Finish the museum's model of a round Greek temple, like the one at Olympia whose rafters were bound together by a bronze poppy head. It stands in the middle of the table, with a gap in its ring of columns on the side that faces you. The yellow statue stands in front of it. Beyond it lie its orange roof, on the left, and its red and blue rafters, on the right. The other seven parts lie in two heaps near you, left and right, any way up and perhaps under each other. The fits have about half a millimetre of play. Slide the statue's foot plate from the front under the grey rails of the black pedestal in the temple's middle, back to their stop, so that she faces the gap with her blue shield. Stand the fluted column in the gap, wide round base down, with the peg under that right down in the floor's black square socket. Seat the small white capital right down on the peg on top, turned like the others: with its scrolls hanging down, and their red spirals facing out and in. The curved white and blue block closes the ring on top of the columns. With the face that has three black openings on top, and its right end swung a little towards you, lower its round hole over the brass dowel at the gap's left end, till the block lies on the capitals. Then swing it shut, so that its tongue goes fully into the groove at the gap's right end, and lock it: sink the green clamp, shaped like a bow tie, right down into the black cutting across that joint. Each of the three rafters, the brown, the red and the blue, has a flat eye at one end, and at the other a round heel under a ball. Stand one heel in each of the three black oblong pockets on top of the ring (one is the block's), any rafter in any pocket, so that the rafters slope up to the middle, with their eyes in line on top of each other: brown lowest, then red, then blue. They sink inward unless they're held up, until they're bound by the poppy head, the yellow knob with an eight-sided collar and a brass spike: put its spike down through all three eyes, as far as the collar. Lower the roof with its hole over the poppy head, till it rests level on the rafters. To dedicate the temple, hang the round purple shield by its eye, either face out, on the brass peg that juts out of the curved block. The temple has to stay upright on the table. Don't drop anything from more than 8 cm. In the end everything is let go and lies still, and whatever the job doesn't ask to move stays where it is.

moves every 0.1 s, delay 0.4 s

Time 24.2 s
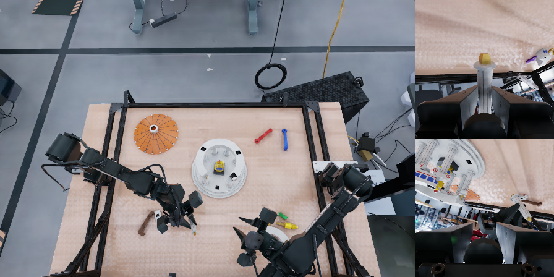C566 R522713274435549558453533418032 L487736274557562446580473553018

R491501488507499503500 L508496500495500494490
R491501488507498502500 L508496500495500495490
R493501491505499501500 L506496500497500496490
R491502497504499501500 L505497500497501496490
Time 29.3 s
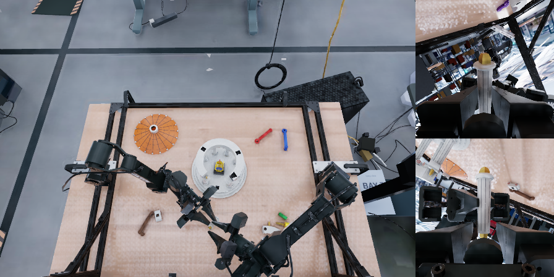C566 R502721273423535554465547419032 L505727275571513430567456560018

hold
R500500501500499500469
R500500500500499500469
R500501501500500500481
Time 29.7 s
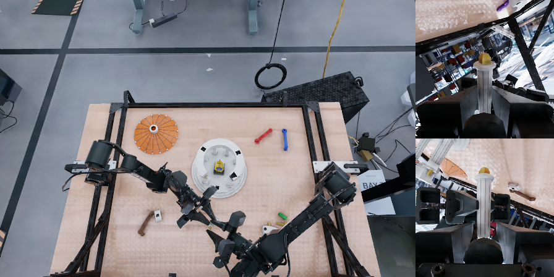C566 R500721274424535554465547419032 L505727275571513430567456560018

R500500500500500500485
R500500500500500500485
R500501500500500500485
hold
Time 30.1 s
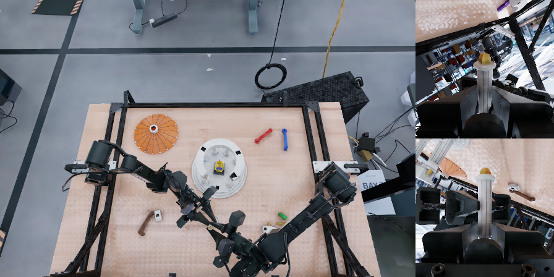C566 R500721274423535553465547419017 L505727274571513430567456560018

hold
hold
hold
hold
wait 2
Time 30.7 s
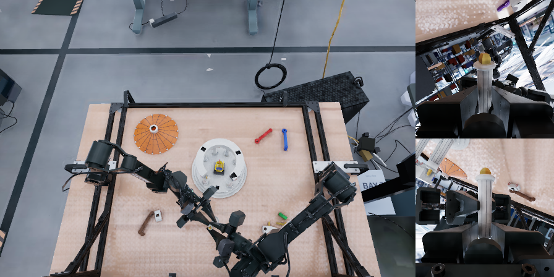C566 R500722274423535553465547419017 L505727274571513430567456560018

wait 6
L500500500500500500514
L500500500500500500511
L500500500500500500509
hold
hold
hold
hold
hold
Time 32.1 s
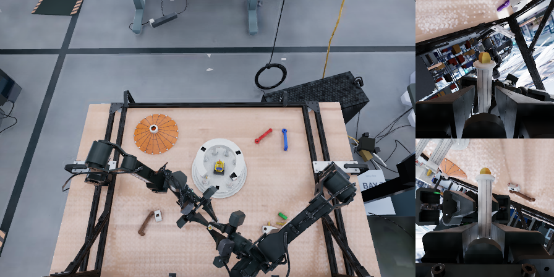C566 R500722274423535553465547419017 L505727274571513430567456560027

L496499504
L492499508
L489499511
L489499510
L492499507
R501501504498502500490 L491501505501500502500
R502502509497505501490 L488502505502500504500
R502503511496507501490 L486504506503500505500
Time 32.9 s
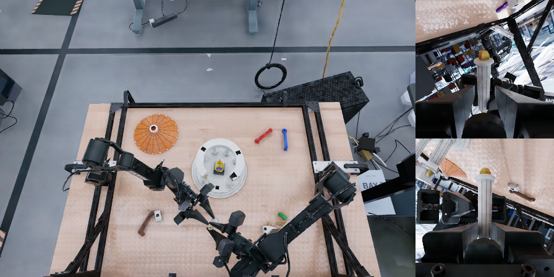C566 R500722274423535553465547419017 L501727278571513431567456560027

R502503511496507502490 L486505507503499505500
R501504510496506501490 L486504506502499505500
R501503507498504501490 L491504504502500504500
R501503507498504501490 L491504502502500504500
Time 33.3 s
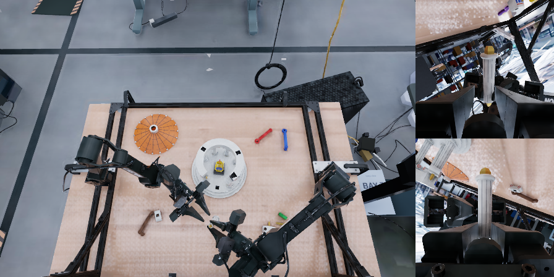C566 R501722277426536556461544420017 L497727280570517431569458559027

R501504510497506502490 L489505502503500506500
R502505512496507502490 L486508502504499508500
R502505513496508502490 L486508502505499508500
R502504510497507502490 L487507501504500507500
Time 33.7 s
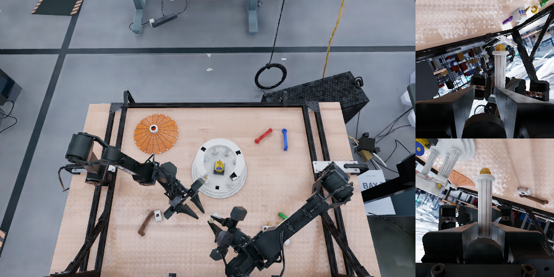C566 R501723280429537560454541421017 L493728282570523432571460558027

R502503510497506502490 L488506501504500507505
R502504512497507503490 L487507502505500507505
R502504512497508503490 L486508502506500507500
R502504512497508503490 L486508502505500508500
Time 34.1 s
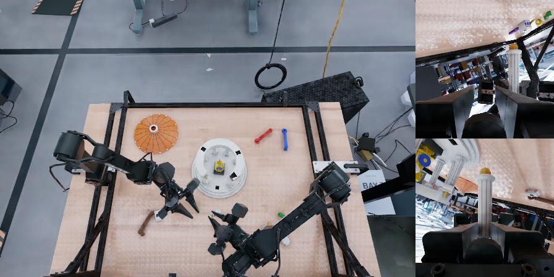C566 R502725284434538565445535424017 L487731283567534434574464557027

R502504510498506502490 L489505501504500506500
R502504510498506503490 L489505501504501506500
R502505511497507503490 L488506502505501506500
R502504513497508504490 L486507502506501507500
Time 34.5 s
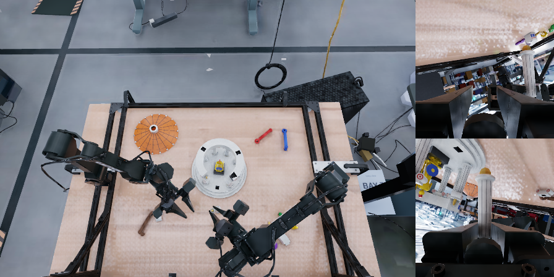C566 R503726289440539570436529429017 L482733283563545437578468554032

R502504513497508504490 L486506502506500507500
R502504510498506503490 L490505501504500506500
R502504510499505503490 L490505502504501506505
R502504512499506504490 L488506502505501506505
